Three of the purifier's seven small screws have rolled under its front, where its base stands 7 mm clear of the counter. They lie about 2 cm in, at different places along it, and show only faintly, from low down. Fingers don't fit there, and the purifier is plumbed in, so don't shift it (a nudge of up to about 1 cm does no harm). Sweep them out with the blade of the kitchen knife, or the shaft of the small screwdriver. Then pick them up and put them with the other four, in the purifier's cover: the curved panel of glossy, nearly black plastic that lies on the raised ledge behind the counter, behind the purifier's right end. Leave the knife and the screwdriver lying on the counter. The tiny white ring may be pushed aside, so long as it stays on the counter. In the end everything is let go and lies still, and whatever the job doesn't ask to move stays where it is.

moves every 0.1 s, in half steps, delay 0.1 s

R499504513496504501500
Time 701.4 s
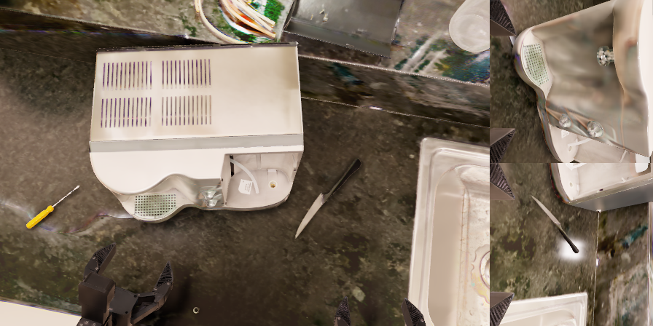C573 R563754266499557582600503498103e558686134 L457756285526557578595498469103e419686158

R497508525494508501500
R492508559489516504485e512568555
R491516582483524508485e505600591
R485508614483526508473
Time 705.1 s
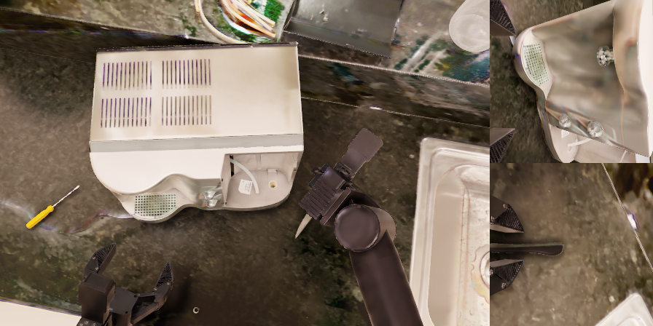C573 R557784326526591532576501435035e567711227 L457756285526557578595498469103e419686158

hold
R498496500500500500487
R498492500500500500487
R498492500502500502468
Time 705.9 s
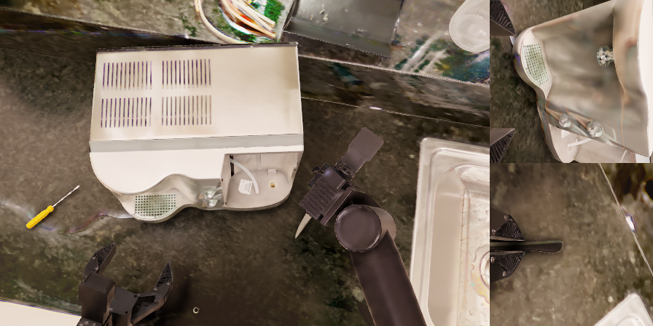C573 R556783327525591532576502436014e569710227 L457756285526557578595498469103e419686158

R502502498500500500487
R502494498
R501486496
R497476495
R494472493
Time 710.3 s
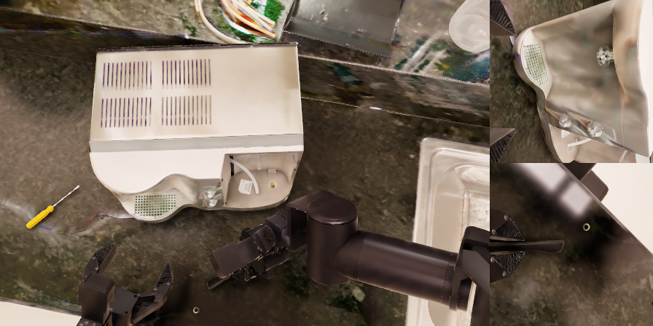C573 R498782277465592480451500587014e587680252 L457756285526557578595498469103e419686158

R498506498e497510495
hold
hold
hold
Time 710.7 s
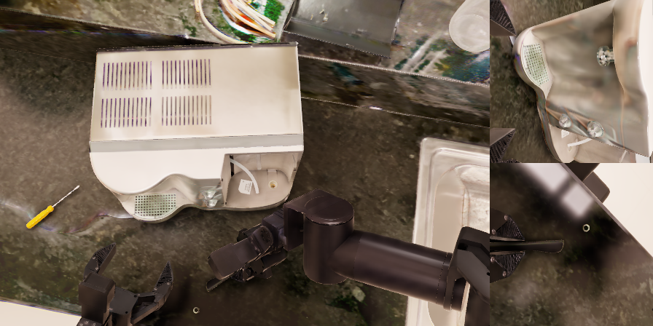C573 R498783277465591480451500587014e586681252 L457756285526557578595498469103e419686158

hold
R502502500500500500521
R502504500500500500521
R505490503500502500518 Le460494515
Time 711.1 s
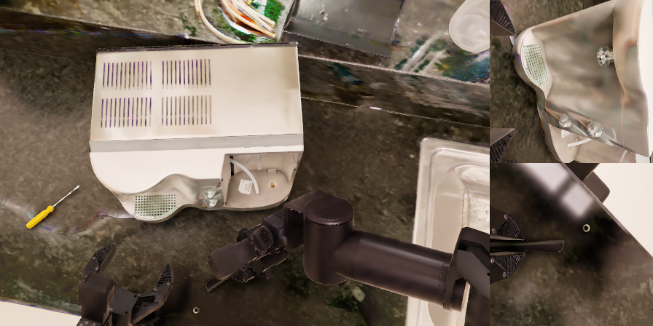C573 R498783277465592480451500587026e587681252 L457756285526557578595498469103e417686159

R505476503500504500507 Le449492519
R522448510500518502500 L503502497
R537428512501528504500
R560442512502546508500 Le465494516
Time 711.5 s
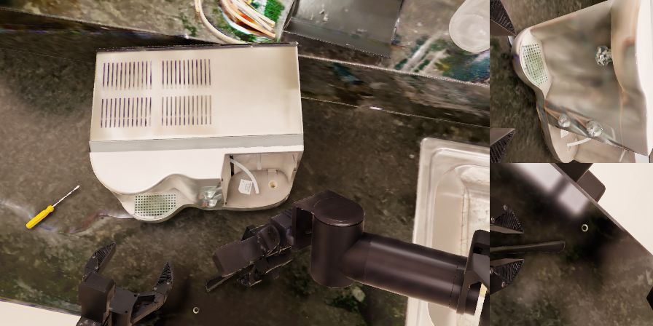C573 R503775278462591484462501592033e595679247 L457755286527556578595499468103e413685160

R569462506503562512500 Le455492520
R580480493499566513500
R575484488499564515500e573510384
R576488492501566512500e559508385 L511506496498506502494
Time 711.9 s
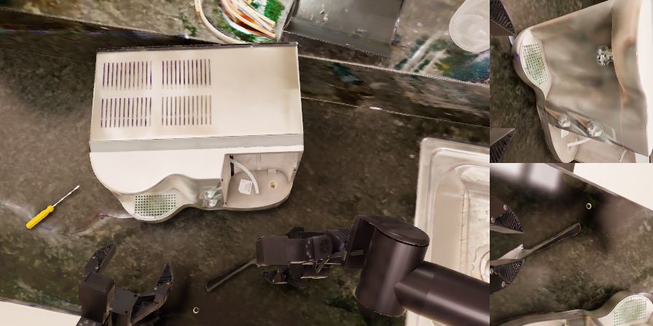C573 R516769280452588503502497600033e609677233 L457756286527557578595499468103e409685162

R573492488498568511500 L523510493497512503494
R572494491497566507500 L547516490493526506479e452510543
R572496495497566505500 L565520488490538510481e442520564
R569496496497566503500 L576518490490544510470
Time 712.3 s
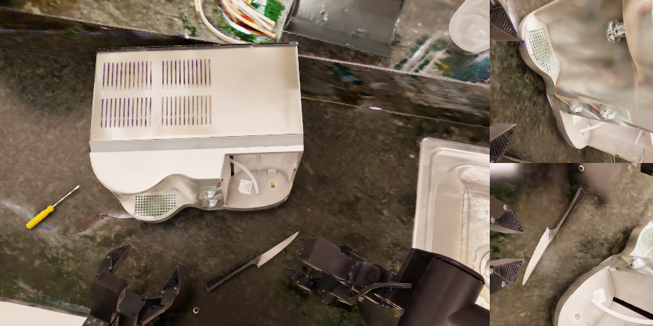C573 R533766280456585530555499583033e619676212 L465761282536564568588500453087e403687169

R569498498496566501500 L578516492492544510478
R565498498494564499500 L578518492494544509471
R565500498494566499500 L580518491494544509479
R555500500496560499500e499512465 L576532492492542512474
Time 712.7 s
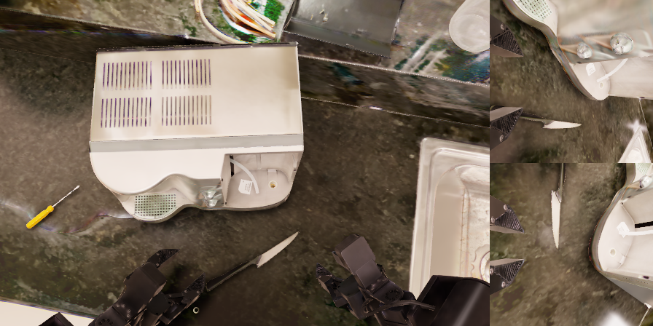C573 R546766280473586543585501552033e622675204 L479766278549570551572500430059e397693183

R550504495493554497500e494518473 L576542494494540511483
R536502496494546499500 L559542500495530507486
R529502500496536499500 L542540503499520504493
R518502500498524498500 L522532506501512504500
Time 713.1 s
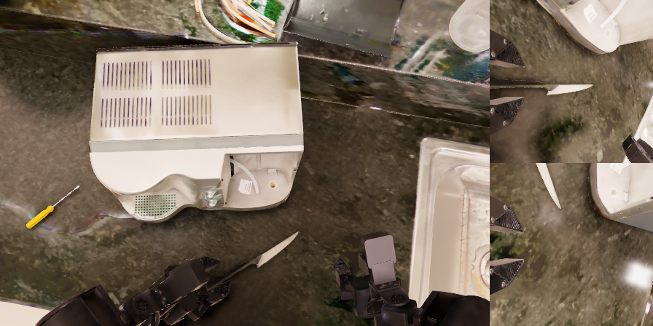C573 R557766280494588547599500514033e621677199 L494775275556576533552500414036e397702200

R510500500498514500500 L513522501500506502500
R502500500498506502500 L503510503
L498504500
L495502503
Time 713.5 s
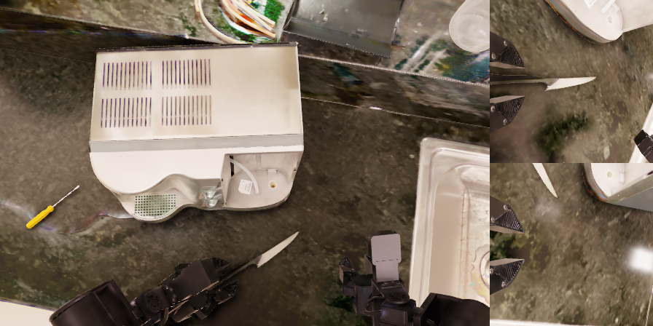C573 R559766280496589546600500508033e621677199 L496778274556577531549500413035e399704203

L495500503
L495500503
L495500503
L497500503
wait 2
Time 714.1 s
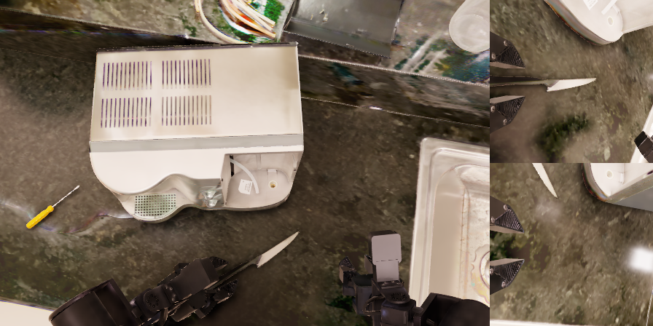C573 R559766280496589546600500508033e621677199 L495778275556577532549500413035e398704203

hold
L498506498
L495512497498502502500
L495512495
L495510497
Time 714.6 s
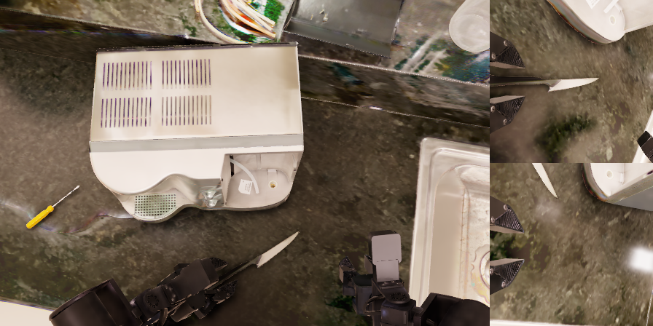C573 R559766280496589546600500508033e621677199 L495779275555577531549500413035e398704204

L495512497
L495512497
L495512495
L494514493
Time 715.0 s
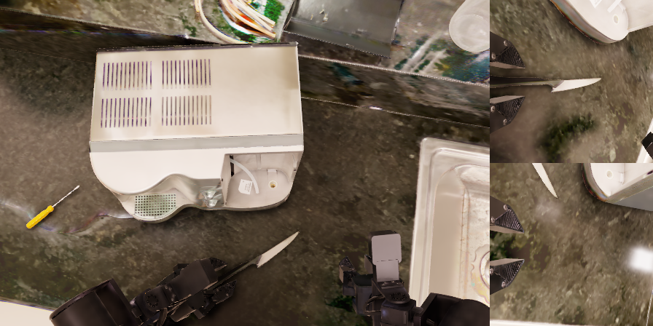C573 R559766280496589546600500508033e621677199 L494781275555577531549500413035e398704204

L494512493
L497510495
L498508498
L498508498
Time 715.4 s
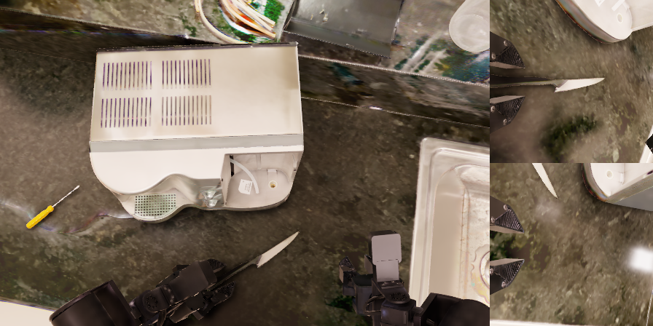C573 R559766280496589546600500508033e621677199 L494783274555577531549500413035e398703203

L500508498
L502508498
L500508498
L500508498
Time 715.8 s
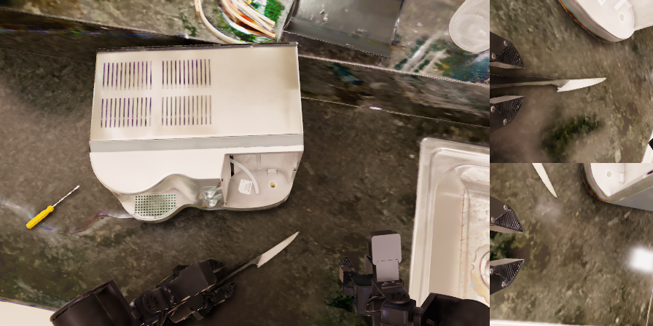C573 R559766280496589546600500508033e621677199 L494783274556577531548501413035e398704203

L500500500
L500500500500500500500
hold
hold
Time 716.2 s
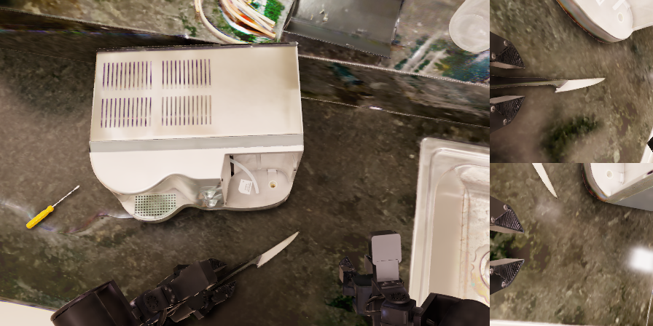C573 R559766280496589546600500508033e621677199 L494783275556577531548501412035e398704204

L498496498500500500487
L498490498500500500487
L500492500500500500469
L500496500500500500474
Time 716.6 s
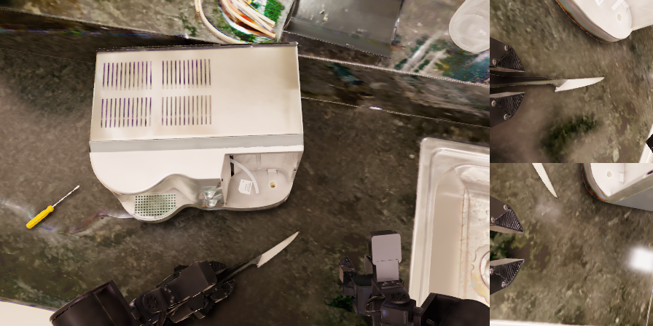C573 R559766280496589546600500508033e621677199 L494782274556577531548501412016e398703203

L500498500500500500485
L500498500500500500486
L500498500500500500486
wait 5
L492492500
L482482502
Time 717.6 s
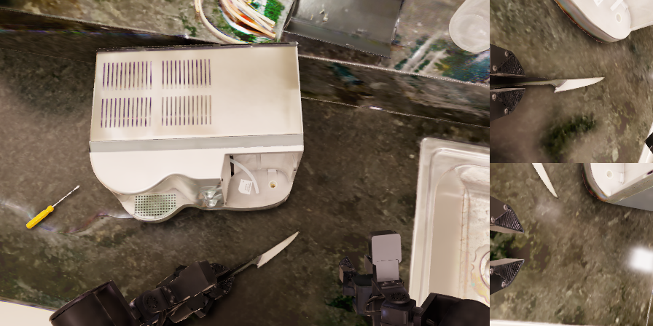C573 R559766280496589546600500508033e621677199 L494782274556577531548501412016e397703203

L448478497500496500490
L421480492498494500490
L389494479498490502490
L374502474498488502490
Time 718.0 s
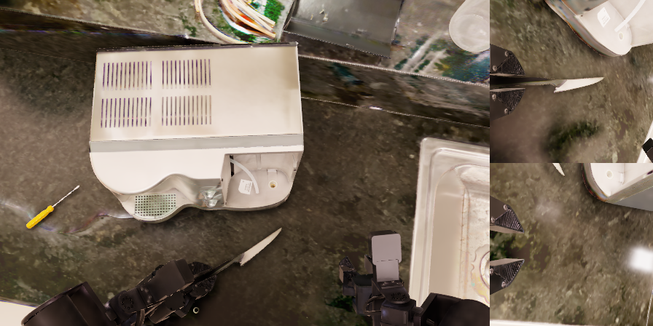C573 R559766280496589546600500508033e621677199 L480776275555576534552501415016e389693198

L361512462497488503490
L357514461497486503490
L356518459495486505490
L358516459495486505490
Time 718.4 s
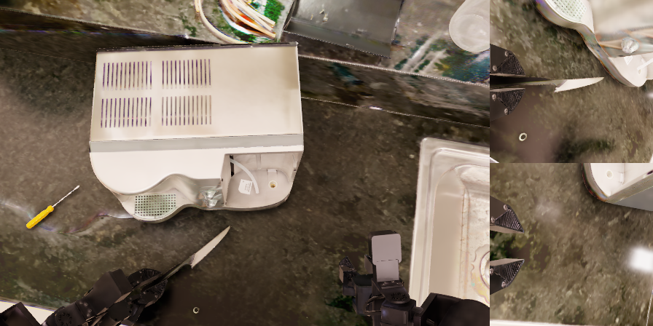C573 R559766280496589546600500508033e621677199 L454776270552576540560501420016e381677188

L359512463495486503490
L359512463497484503490
L361512470497482503490
L364512474497480503490
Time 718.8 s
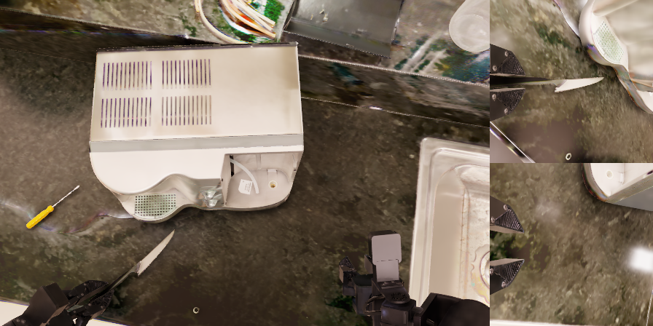C573 R559766280496589546600500508033e621677199 L427777265548576543568499426016e380667180

L377512498498476502490
L392516513498472502490
L430514535500476502490
L460512552500482502490
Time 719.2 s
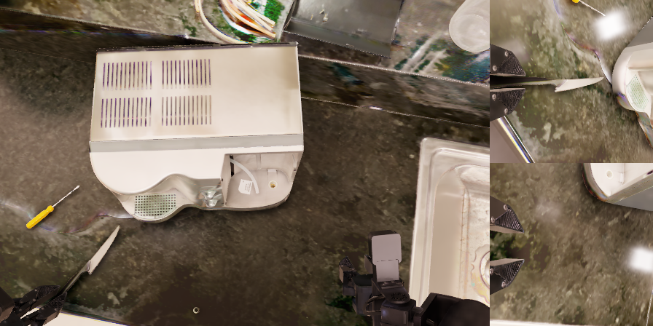C573 R559766280496589546600500508033e621677199 L406780266539578550579499439016e382666177

L481506547502488500490
L491504533502494500490
L495504513
L499502504
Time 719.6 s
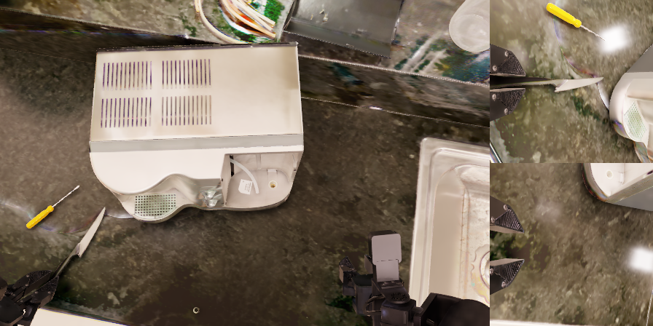C573 R559766280496589546600500508033e621677199 L404781273536577552583500443016e382669179

hold
hold
L507506505
L518510506
L533508509498500502490
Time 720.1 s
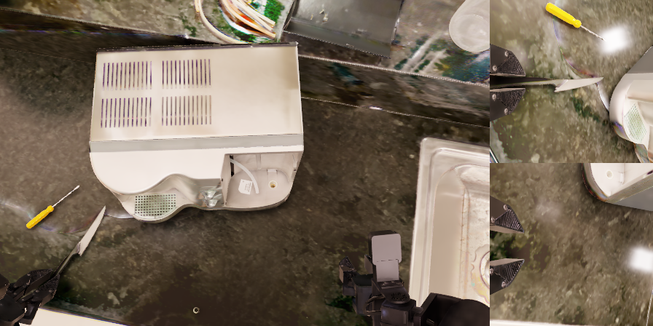C573 R559766280496589546600500508033e621677199 L405782274535577552583500444016e382670179

L545506509
L554504503
L555504498
L557504500
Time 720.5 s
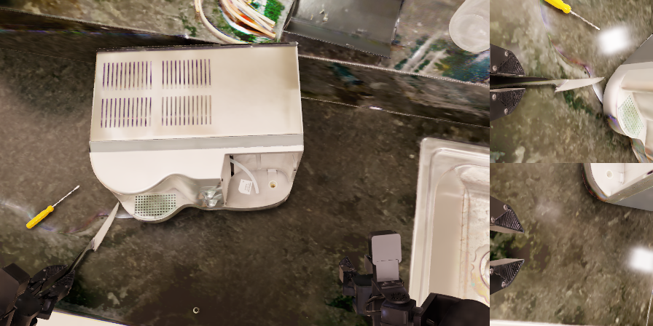C573 R559766280496589546600500508033e621677199 L413782276534578552583501444016e382672180

L558504502496500499490
L558504504
L557502508
L555502511
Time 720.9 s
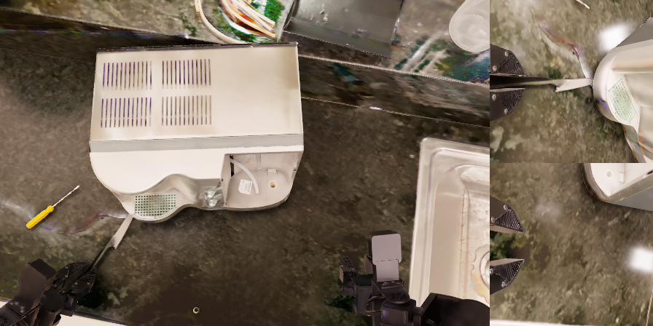C573 R559766280496589546600500508033e621677199 L425782277534579552583500444016e383676182

L556502515
L556502513498502500490
L557502510
L557502508
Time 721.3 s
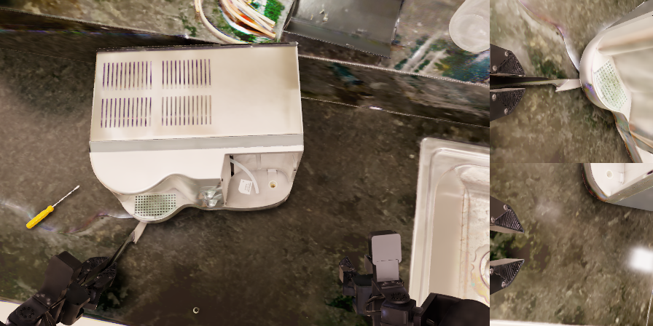C573 R559766280496589546600500508033e621677199 L434782280534579551583501444016e384679184

L559502506
L500500500
L500500500500500500490
L506508501
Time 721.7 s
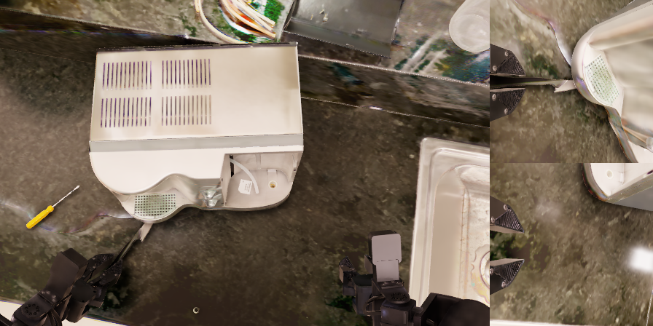C573 R559766280496589546600500508033e621677199 L435781281533579551583501444016e384680185

L509502502
hold
hold
hold
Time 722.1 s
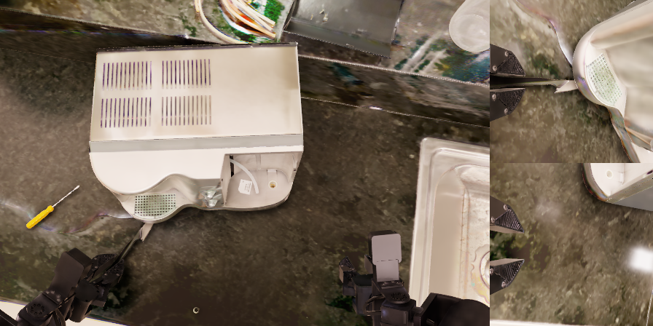C573 R559766280496589546600500508033e621677199 L437781281533579551583501444016e384681185

hold
L508500498
L515500495498500498490
L528498496
L533498499498502498490
L541498501
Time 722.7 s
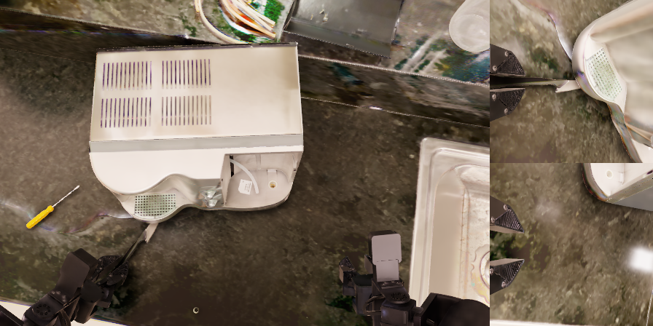C573 R559766280496589546600500508033e621677199 L441782280533580550583500444016e385683186

L542496507
L545496511500502500490
L546496513
L546496515502504500490
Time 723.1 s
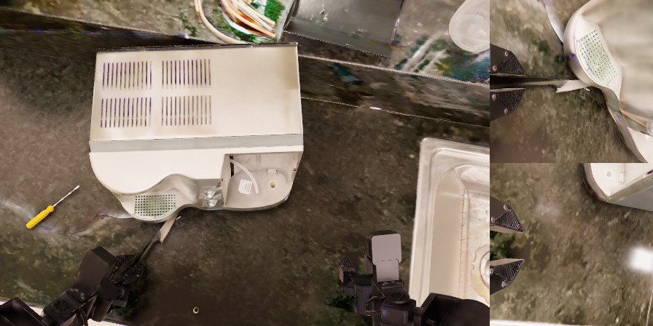C573 R559766280496589546600500508033e621677199 L448782281533581549582500443016e387687188

L544496515500506500490
L544494515500506500490
L544494515502506498490
L546496513500508498490
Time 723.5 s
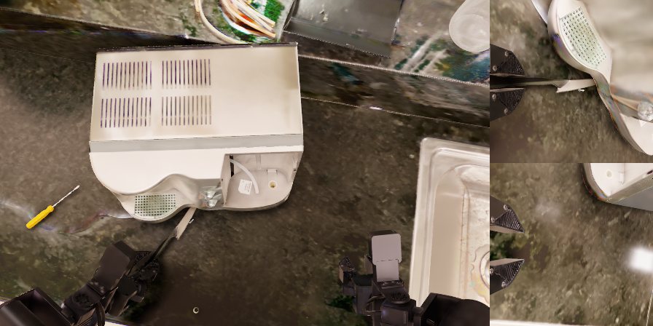C573 R559766280496589546600500508033e621677199 L456782283535581547580500440016e389691192

L543498511500508500490
L544494515502508500490
L544496513500508500490
L544494515500506500490
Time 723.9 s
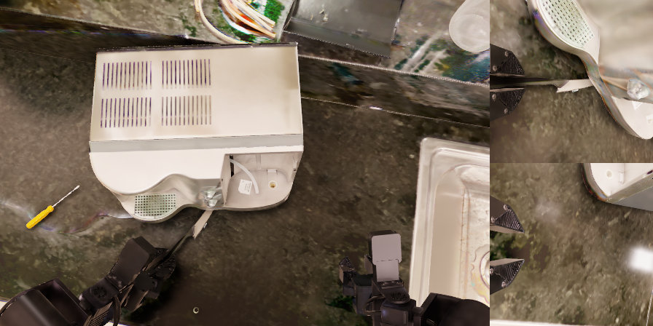C573 R559766280496589546600500508033e621677199 L464782284537582544577500436016e391696197

L544494515502506500490
L546494515502508500490
L544498513500508500490
L542498516500508500490
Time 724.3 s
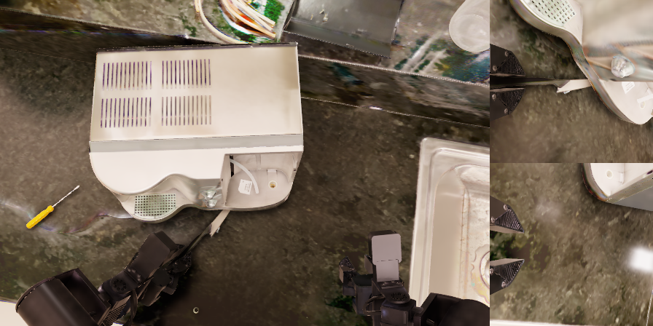C573 R559766280496589546600500508033e621677198 L472782286539582542574500432016e394700202

L542498514500508500490
L543496511500508500490
L543496509500508500490
L544496507500508498490
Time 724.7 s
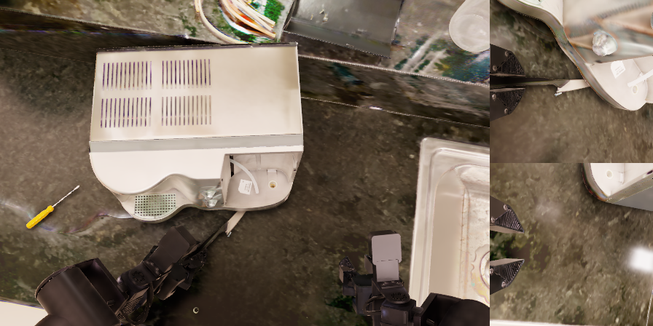C573 R559766280496589546600500508033e621677198 L482782288540582539569501428016e399705208

L544498503500508500490
L542500495500510500490
L543498489500510500490
L537500484498512500490
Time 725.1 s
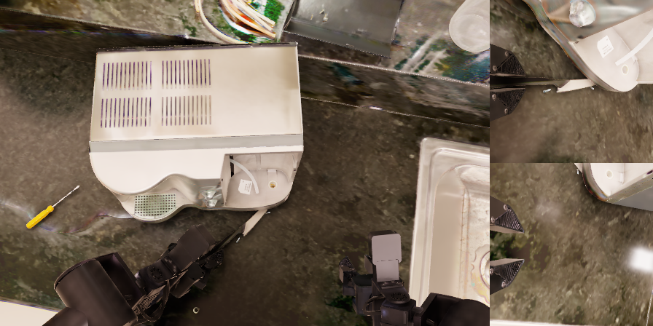C573 R559766280496589546600500508033e621677198 L489782287543583537565500424016e402707212

L539498479498512500490
L532498479500512500490
L533500474500512500490
L533498471500514500490
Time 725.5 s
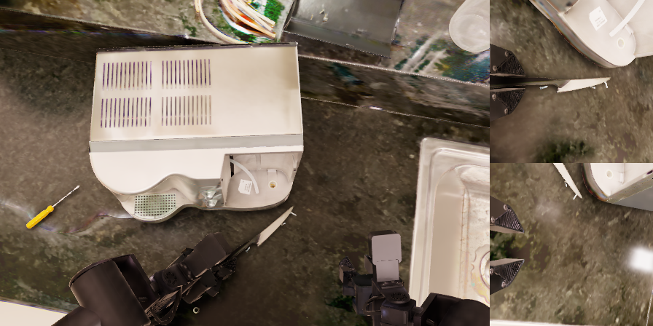C573 R559766280496589546600500508033e621677198 L496782282545583532558500418016e404709215

L530498469500514500490
L528498467498514502490
L526500468498514502490
L523498475500510500490
